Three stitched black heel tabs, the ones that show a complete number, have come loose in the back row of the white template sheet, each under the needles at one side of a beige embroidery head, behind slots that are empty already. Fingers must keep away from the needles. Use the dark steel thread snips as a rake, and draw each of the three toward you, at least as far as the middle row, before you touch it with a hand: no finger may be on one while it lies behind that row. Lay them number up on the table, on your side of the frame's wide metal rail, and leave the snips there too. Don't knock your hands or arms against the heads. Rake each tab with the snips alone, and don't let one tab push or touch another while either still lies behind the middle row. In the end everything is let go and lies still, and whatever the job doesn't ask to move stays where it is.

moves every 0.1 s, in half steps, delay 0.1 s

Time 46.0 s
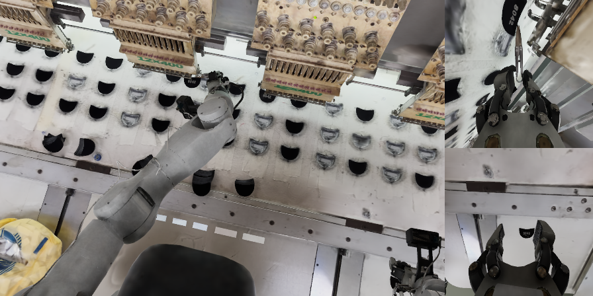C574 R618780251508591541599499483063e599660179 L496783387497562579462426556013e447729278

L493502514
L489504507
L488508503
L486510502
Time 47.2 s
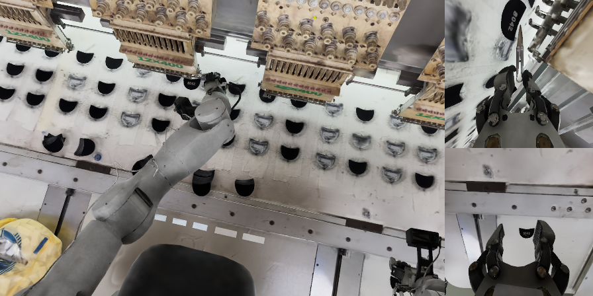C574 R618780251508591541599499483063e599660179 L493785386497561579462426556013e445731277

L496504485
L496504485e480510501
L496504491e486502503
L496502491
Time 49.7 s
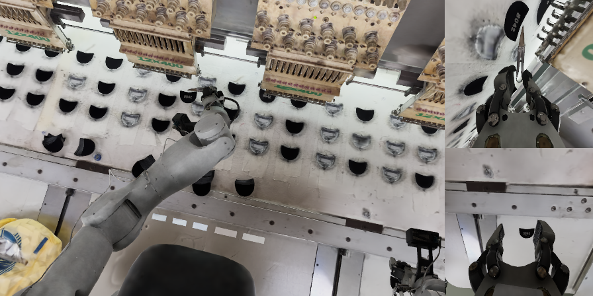C574 R618780251508591541599499483063e599660178 L491785375492563577458428554013e437739274

L500500485
L500502485
L501502489
L501502496
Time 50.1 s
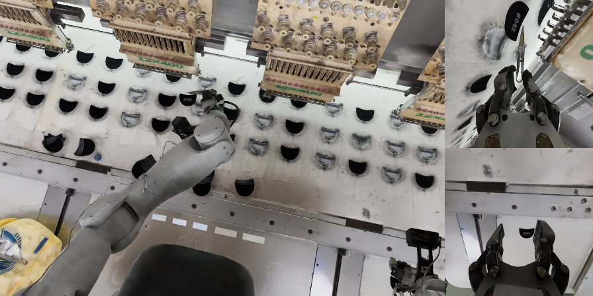C574 R618780251508591541599499483063e599660178 L491785373492563577458428554013e436741273

hold
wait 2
L499502488499498496490
L498502476499494496490
L496502470497494497490
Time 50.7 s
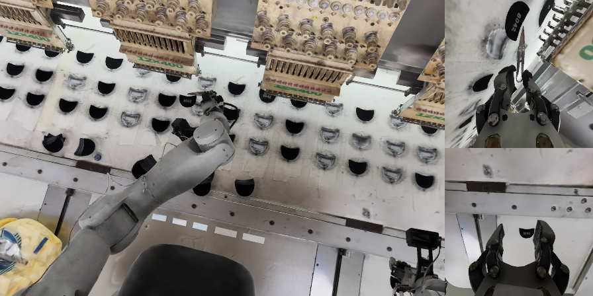C574 R618780251508591541599499483063e599660178 L491785371492563577456428554013e435742272

L498500469498496499490
L499500471
L499500471
L498500469
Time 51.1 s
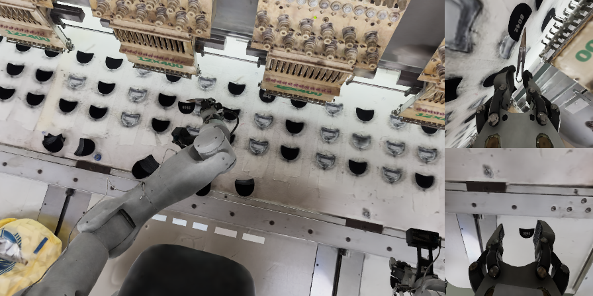C574 R618780251508591541599499483063e599660178 L490785365490564576454429554014e433745269

L500500467500498498490
L502500468
L503500472
L501500479e499516480
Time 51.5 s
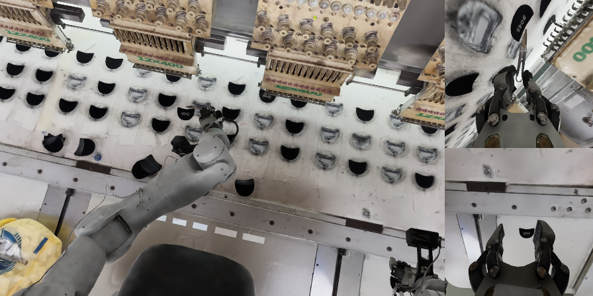C574 R618780251508591541599499483063e599660178 L490785359490564576453430553014e431747267

L501496489e504512483
L503492497
L503482505
L505472511
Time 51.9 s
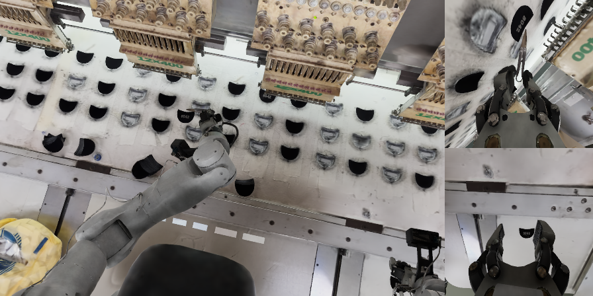C574 R618780251508591541599499483063e599660178 L489785357490565576454430554014e431749264

L505474511
L506480509
L505488505
L505488505
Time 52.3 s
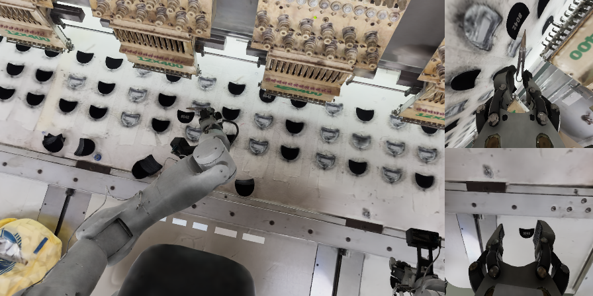C574 R618780251508591541599499483063e599660178 L490783358490565575453430554013e432748265

L503490503
L501494504
L500496502
hold
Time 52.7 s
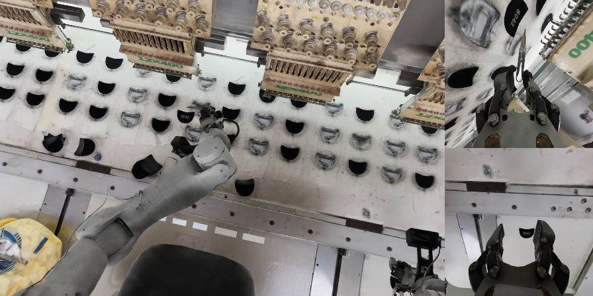C574 R618780251508591541599499483063e599660178 L490782358490565576453430554013e432748265

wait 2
L504498501504508501490
L506498500507518504490
L505502497509526510490
L507500496511532512490
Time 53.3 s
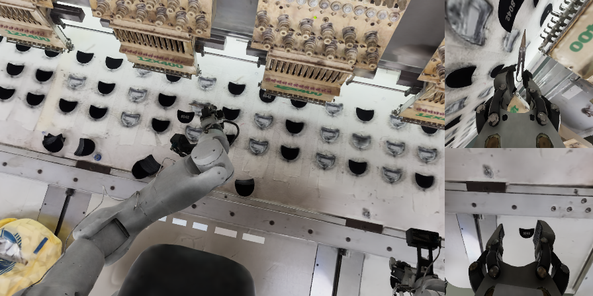C574 R618780251508591541599499483063e599660178 L491781359496561579459427555013e428749265

L511498495513534511490
L509500496513534511490
L509500496511534512490
L507500496511532512490
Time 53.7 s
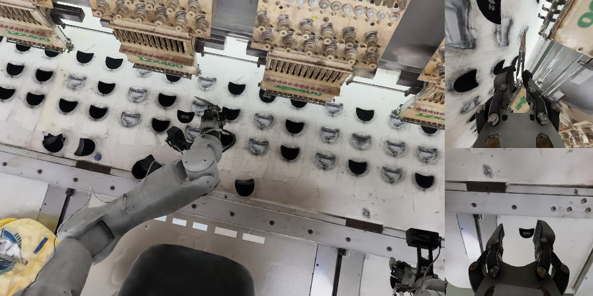C574 R618780251508591541599499483063e599660178 L494780358512554583479420555013e419749266

L509498496513532511490
L509498496513534511490
L510498498511534512490
L508496498511534512490
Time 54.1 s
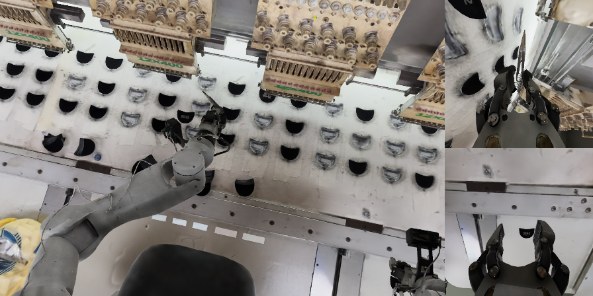C574 R618780251508591541599499483063e599660178 L497779358528548583498414551013e410747267

L508494498513534511490
L508496498513532511490
L508498498513532511490
L510498498513534511490
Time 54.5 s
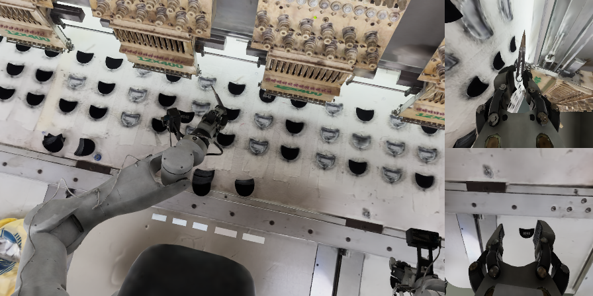C574 R618780251508591541599499483063e599660178 L500778357545543578516410541013e402742270

L504500501509526510490
L500500502508520508490
L500502502531532540490
L494504501553542571490
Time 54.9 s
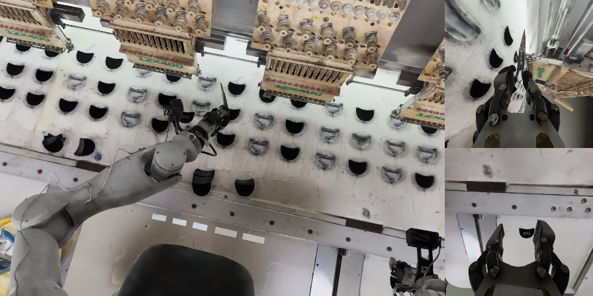C574 R618780251508591541599499483063e599660178 L502777357557541571533409526013e398737273

L497502503562546579490
L498500500562548579490
L496502501562546581490
L495502503562546581490
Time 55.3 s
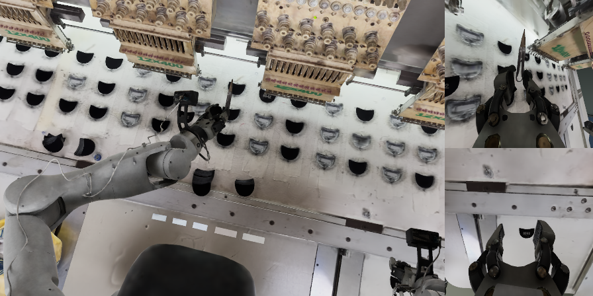C574 R618780251508591541599499483063e599660178 L502777357557542571577443472013e397725282

L498502500562548579490
L500500500562548579490
L498500500562546581490
L497500503562546581490
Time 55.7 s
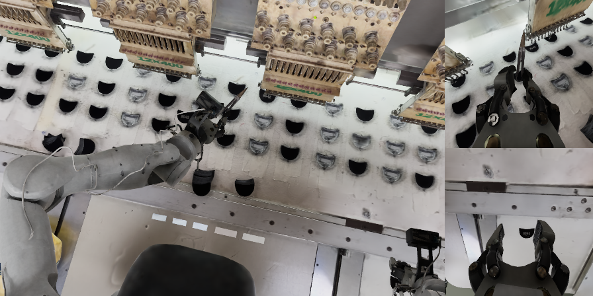C574 R618780251508591541599499483063e599660178 L502777357557542571573513433013e402709289

L499500502562548581490
L497500503564548581490
L495500503565546582490
L493500504565546582490
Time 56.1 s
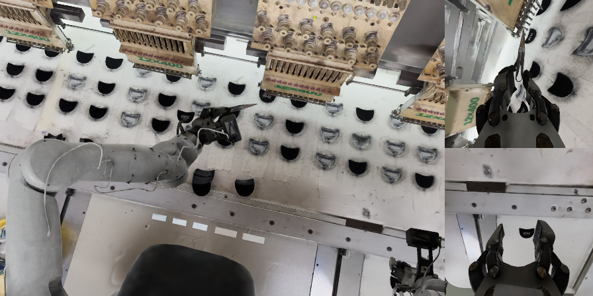C574 R618780251508591541599499483063e599660178 L503777356556543571522575437013e415693294

L503500514537530556490e565456496
L510504524510512530490e534484495
L524502537502504524490
L535502540503506528490
